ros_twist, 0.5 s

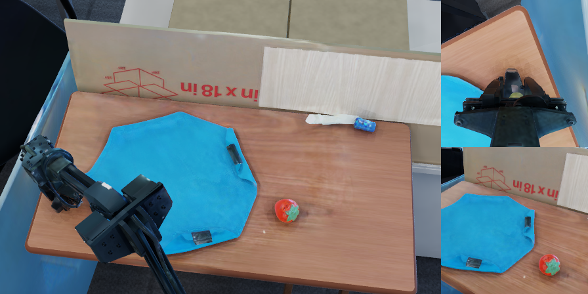R 235 287 34, 1 0 -100, 42 91 0, 26. Camera -196 -40 965, 52 6 -85, 12 -99 0

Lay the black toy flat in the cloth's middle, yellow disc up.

twist: {linear: {x: -0.001, y: 0.000, z: 0.006}, angular: {x: -0.01, y: 0.01, z: 0.00}}
gripper: {position: 0.000}
